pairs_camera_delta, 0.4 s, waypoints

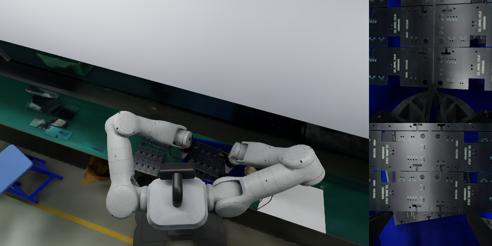R 230 248 1208, -19 41 89, 39 -81 45, 82. L 40 177 1247, 23 42 88, -36 88 -33, 5. Camera 1321, 1 -48 -88

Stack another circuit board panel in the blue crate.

R: position x=+3 y=+13 z=+14 rotation rx=+0.8 ry=-1.9 rz=-0.1 | L: position x=+26 y=+22 z=+7 rotation rx=-0.7 ry=+1.7 rz=+0.2 grip=-1
